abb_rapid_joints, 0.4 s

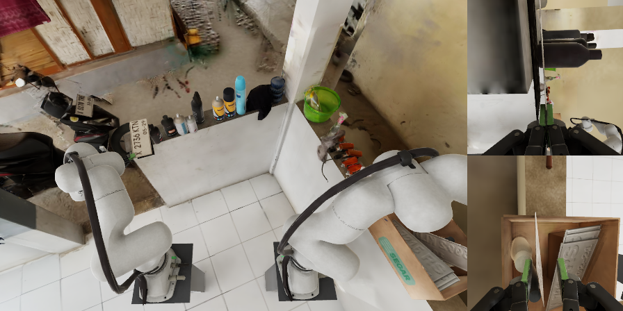R joints -40 24 -52 -102 -3 112 68, -36 -906 237, -36 9 -93, -37 90 23, 36. L joints 27 69 27 -87 -89 62 68, 532 511 15, 42 -91 0, 0 0 100, 4. Camera -138 -30 1186, 49 0 -87, -2 -100 -1
T_ROB_R: MoveAbsJ [-40.5,23.8,-51.6,-102.4,-2.8,112.1,68.3], vmax, fine, tool0;
T_ROB_R: g_MoveTo 36.4;
T_ROB_L: MoveAbsJ [27.2,68.8,26.8,-86.6,-89.4,62.4,67.9], vmax, fine, tool0;
T_ROB_L: g_MoveTo 3.7;

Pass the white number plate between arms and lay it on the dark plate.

T_ROB_R: MoveAbsJ [-41.6,23.4,-50.8,-104.2,-1.2,115.4,66.4], vmax, fine, tool0;
T_ROB_R: g_MoveTo 36.2;
T_ROB_L: MoveAbsJ [28.0,71.3,26.7,-83.4,-89.7,61.7,67.9], vmax, fine, tool0;
T_ROB_L: g_MoveTo 0.3;
